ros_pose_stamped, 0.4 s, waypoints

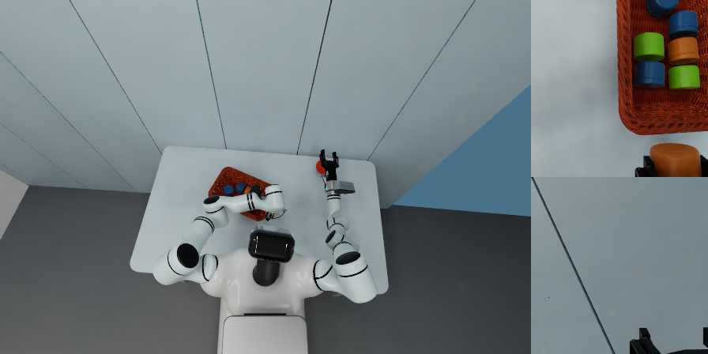R 577 -265 255, 98 10 16, 16 -88 -45, 62. L 313 -14 151, 19 0 -98, 91 -38 18, 51. Camera -123 7 1336, 46 1 -89, 6 -100 2
right_pose: {position: {x: 0.5771, y: -0.2648, z: 0.2550}, orientation: {x: -0.636, y: 0.120, z: -0.732, w: 0.214}}
right_gripper: {position: 0.0620}
left_pose: {position: {x: 0.3126, y: -0.0143, z: 0.1514}, orientation: {x: 0.827, y: 0.554, z: 0.080, w: 0.053}}
left_gripper: {position: 0.0510}

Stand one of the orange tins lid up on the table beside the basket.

left_pose: {position: {x: 0.2940, y: -0.0454, z: 0.0913}, orientation: {x: 0.829, y: 0.547, z: 0.087, w: 0.072}}
left_gripper: {position: 0.0104}
